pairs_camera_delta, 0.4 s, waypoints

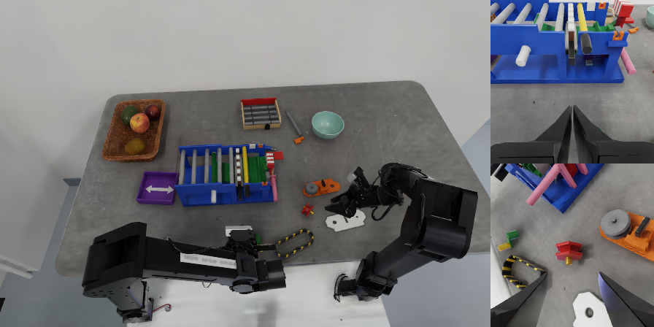R 266 126 872, -74 27 62, 55 -30 78, 54. L -10 184 794, -5 -44 90, 100 -5 3, 0. Camera 865, -1 -57 -82

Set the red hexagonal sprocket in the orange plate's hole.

R: position x=-6 y=+7 z=+0 rotation rx=+0.2 ry=-2.7 rz=+0.8 | L: position x=+0 y=+0 z=+1 rotation rx=-0.2 ry=+0.1 rz=+0.1
